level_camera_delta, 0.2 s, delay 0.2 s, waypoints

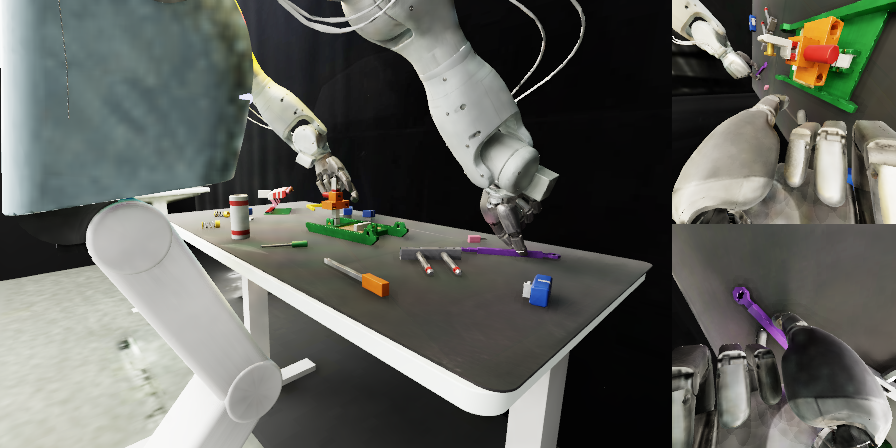R 377 188 686, 49 86 -14, -31 2 -95, 21, tips -35 -81 200, -32 -107 200, -18 -75 101, 2 -78 93, 20 -85 82. L 43 106 991, 29 50 -81, 23 79 57, 23, tips -45 84 194, -44 115 195, -21 77 100, 0 79 94, 18 86 83. Camera 200, 0 19 98, 100 0 0

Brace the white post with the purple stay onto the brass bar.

R501503501500500500499t500501500i500499500r500500500 L500500500500500500502t501501500i500499500
